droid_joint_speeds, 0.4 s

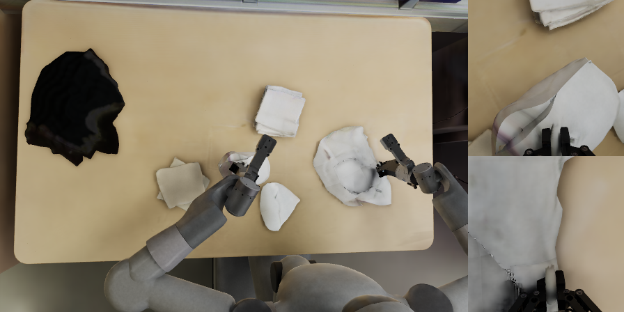R joints 43 70 -71 -95 63 54 9, 381 -349 22, 17 10 -98, 53 -85 0, 9. L joints -74 67 77 -123 -136 58 57, 376 193 218, 30 -16 -94, -47 -88 0, 9. Camera 375 357 1403, 3 -11 -99, 0 -99 11

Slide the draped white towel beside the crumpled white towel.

[0.00, 0.00, 0.00, 0.00, 0.00, 0.00, 0.00, 0.99, 0.00, 0.00, 0.00, 0.00, 0.00, 0.00, 0.00, 1.00]
